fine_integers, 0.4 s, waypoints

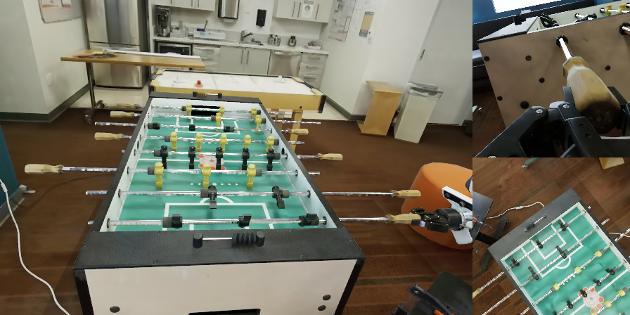R 343 -414 72, 54 84 -3, 82 -54 -19, 35. Camera 160 608 679, 66 -59 -47, -63 -77 10
34328,-41371,7230,-16766,-7153,-14662,3503

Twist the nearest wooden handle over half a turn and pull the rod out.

33612,-42729,7499,-16381,-7340,-14652,4
